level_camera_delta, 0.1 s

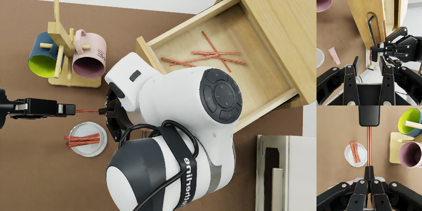R -52 680 52, -49 87 -1, -1 0 100, 3. L -129 653 51, 86 50 1, 50 -86 0, 44. Camera 1010, 9 99 10, 100 -9 0

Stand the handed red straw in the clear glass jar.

R500500500500500500497 L499498500500500499501
